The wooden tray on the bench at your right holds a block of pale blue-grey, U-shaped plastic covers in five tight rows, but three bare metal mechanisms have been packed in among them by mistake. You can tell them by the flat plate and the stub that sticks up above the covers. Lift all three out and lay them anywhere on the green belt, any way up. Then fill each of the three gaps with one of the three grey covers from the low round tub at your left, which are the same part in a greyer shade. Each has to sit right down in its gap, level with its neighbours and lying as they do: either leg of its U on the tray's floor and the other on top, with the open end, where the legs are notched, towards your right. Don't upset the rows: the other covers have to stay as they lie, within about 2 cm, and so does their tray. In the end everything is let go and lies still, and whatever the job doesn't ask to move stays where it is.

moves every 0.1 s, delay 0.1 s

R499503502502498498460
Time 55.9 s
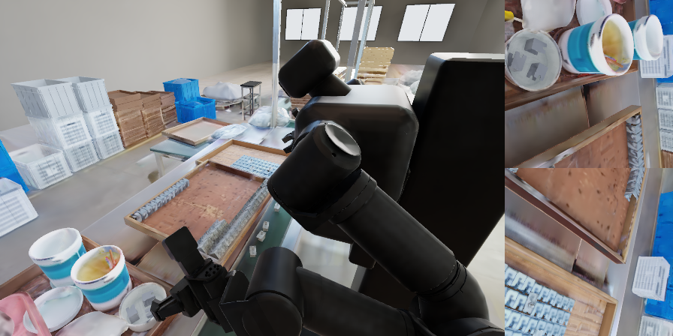C530 R532619511419558505505498600103e618602437 L453624337439561551563499578107e569590295

R499505505504497495460
R498517513511490486460
R496526521517483478460e522471555
R494533524518477473460e517462572
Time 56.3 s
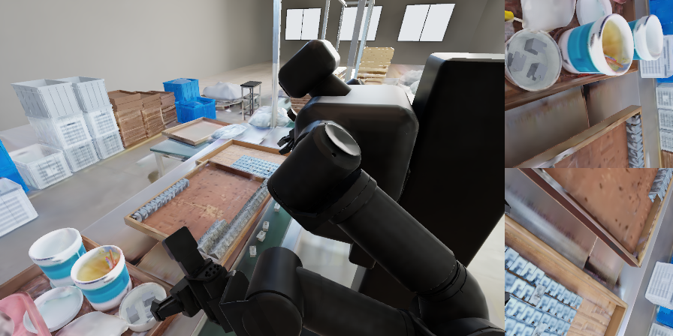C530 R531626518433574504485481597046e621594453 L453624337439561551563499578107e569590295

R495536526518474470469
R494537527515471470484
R494537527512469470494
R495535528509468470500
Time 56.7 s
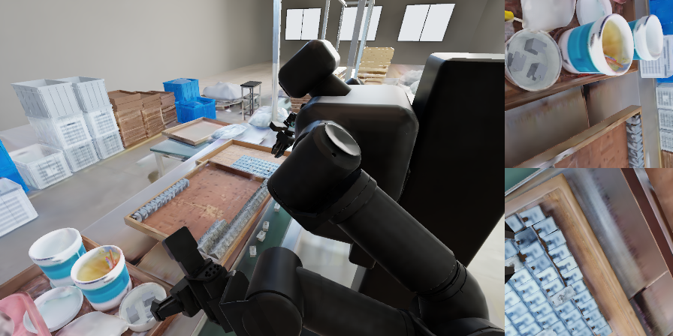C530 R528639528465594502442477578023e618579479 L453624337439561551563499578107e569590295

R495533529506468471500
R497525525504476478500
R499517521502484484500
R500509511501491491500
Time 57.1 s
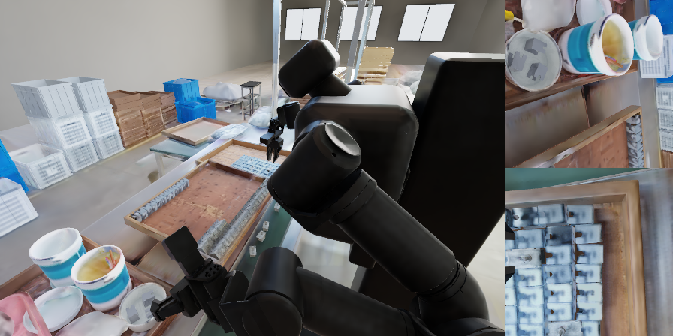C530 R527651536498600499413499549023e602564501 L453624337439561551563499578107e569590295

R499500507501498497500
hold
hold
hold
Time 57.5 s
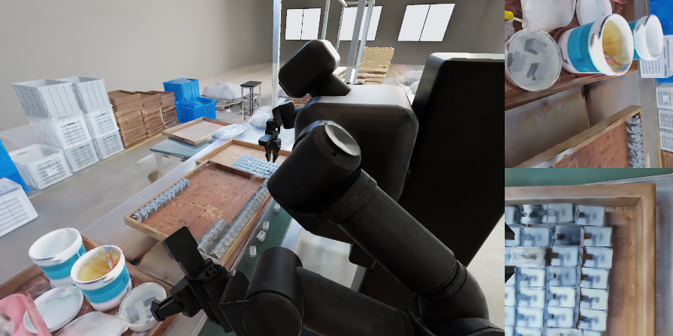C530 R526651537500600499412500548023e598563503 L453624337439561551563499578107e569590295

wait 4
R500504500
R499508499
R497517497500501500500
R494524497500503500500
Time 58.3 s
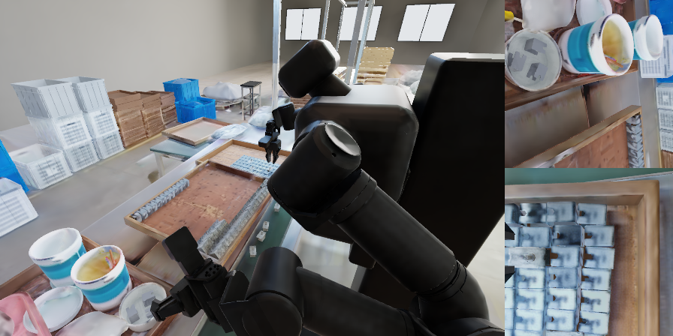C530 R526655538500600500413500549023e597566502 L453624337439561551563499578107e569590295

R495520496
R496512498
R498505501500500501478
R499502500500500501478
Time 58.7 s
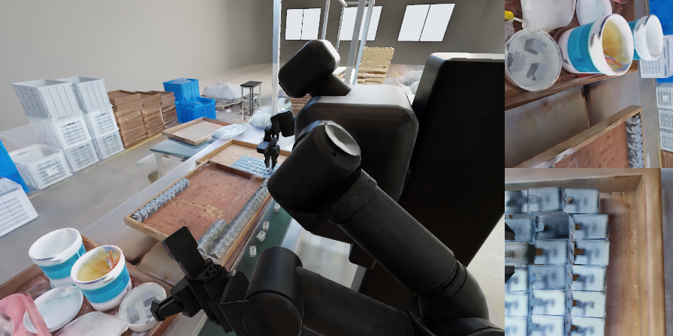C530 R525661537500600500414500551012e595572501 L453624337439561551563499578107e569590295

R499500500500500500489
R499500499500500500495
R498498502500500500495
R497495505500500500495
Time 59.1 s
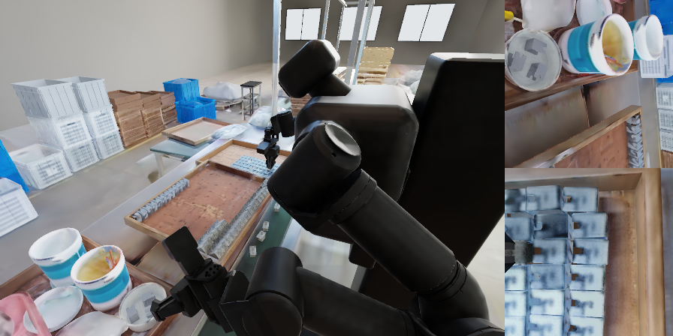C530 R525661537500600500414500551006e595573501 L453624337439561551563499578107e569590295

R497496507
R496499507
R498497503
R499494500
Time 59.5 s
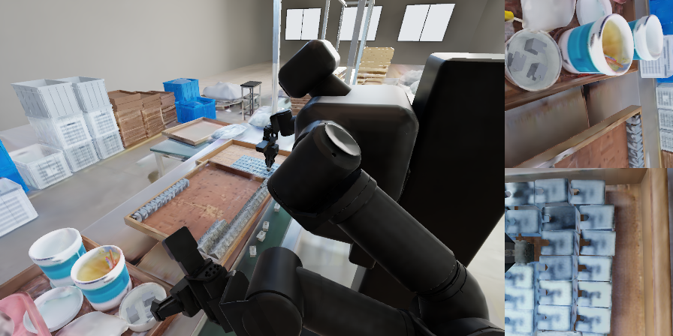C530 R524659539500600500414500551006e594571501 L453624337439561551563499578107e569590295

R500482498
R500472496
R499468498
R500470497
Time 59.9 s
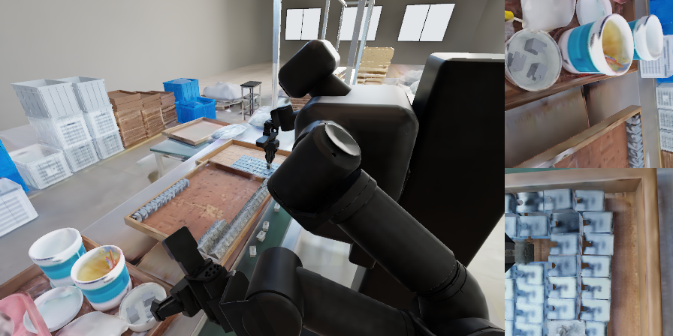C530 R524650539500600500414500551006e596567502 L453624337439561551563499578107e569590295

R501482497
R501494498
R500500497
R498499498
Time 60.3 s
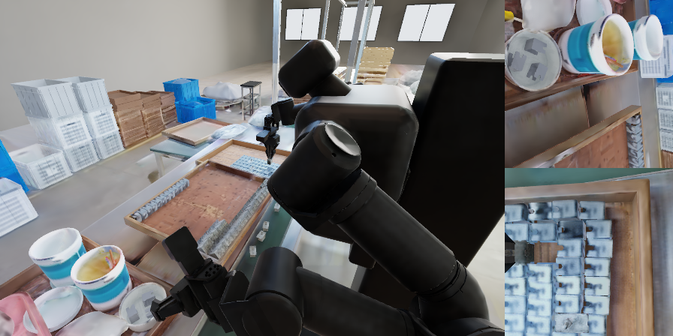C530 R524646538500600500414500551006e597562503 L453624337439561551563499578107e569590295

R498499499
hold
hold
hold
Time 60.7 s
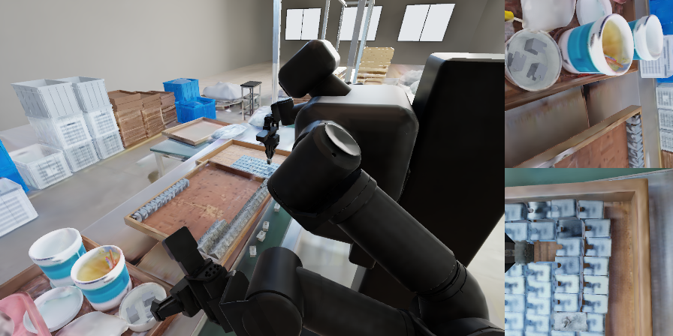C530 R524646538500600500414500551006e598561503 L453624337439561551563499578107e569590295

hold
R505500497
R510500495
R526501488
R526501489
R539503485e538520474
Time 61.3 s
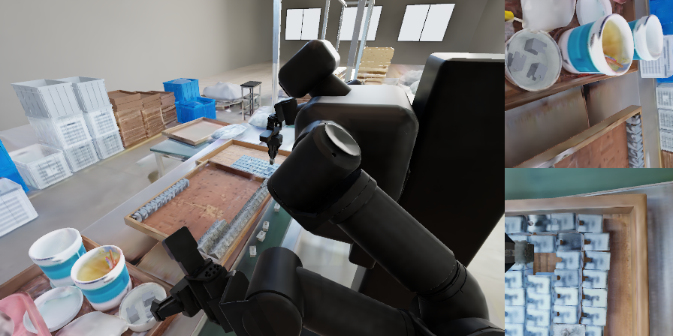C530 R533645534500600500414500550006e608563496 L453624337439561551563499578107e569590295

R552500478
R563502471
R558505474
R552510477
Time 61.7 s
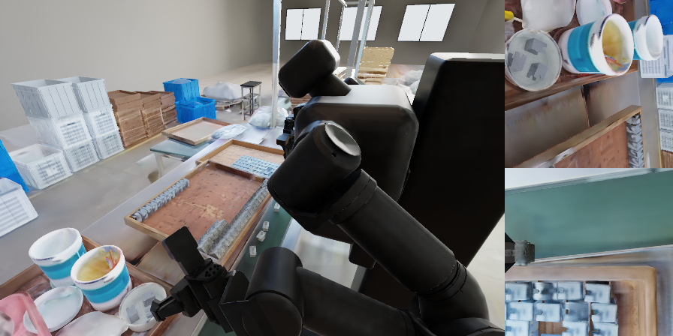C530 R555647523500600500414500551006e623569483 L453624337439561551563499578107e569590295

R533525486
R517538494
R508543498
R503542499
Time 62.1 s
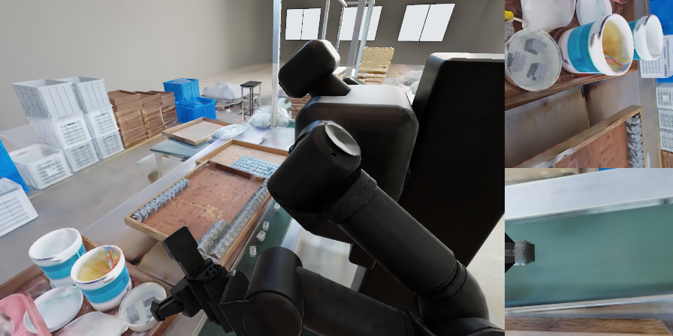C530 R562660520500600500414500551006e627570477 L453624337439561551563499578107e569590295

R501528500
R502515501
R501506503500501500517
R501503503500501500517
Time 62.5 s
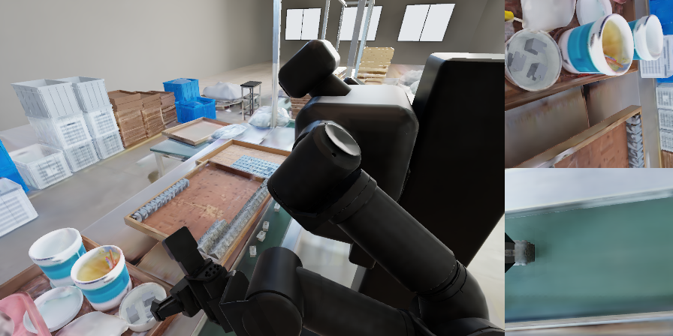C530 R562668520500600499414500551008e625572479 L453624337439561551563499578107e569590295

R501501502500500500514
hold
hold
R501501501
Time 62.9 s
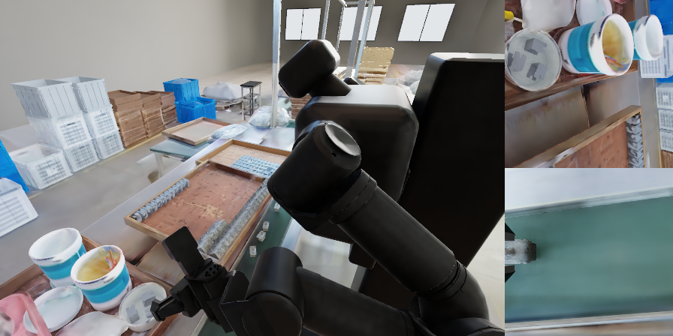C530 R562668520500600499414500551022e625572479 L453624337439561551563499578107e569590295

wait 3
R501495501
R500489500
R499474499
R498462499
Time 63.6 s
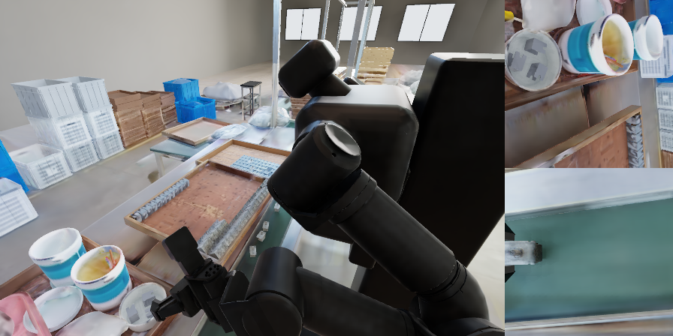C530 R562663520501600499414501551022e626571479 L453624337439561551563499578107e569590295

R489466502
R480474504
R459485510
R441493515501498501500
